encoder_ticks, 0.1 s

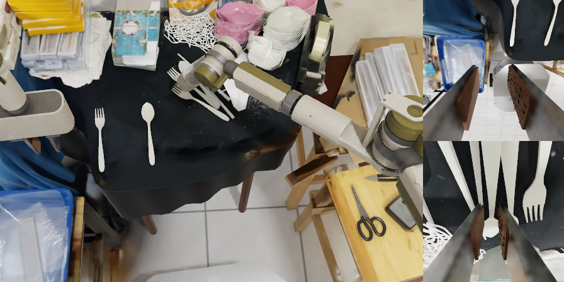R joints -10 98 -37 -104 -60 16, 725 -30 21, 35 21 -91, -52 85 0, 16. L joints -13 53 -83 81 -99 134, 490 290 218, 0 1 -100, 0 -100 -1, 31. Camera 59 17 1119, 40 -5 -91, -13 -99 0
1931,3162,1631,866,1369,2230,16,1897,2652,1106,2967,919,3567,31

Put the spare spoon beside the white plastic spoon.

1931,3163,1632,866,1369,2229,11,1897,2652,1106,2967,919,3567,30
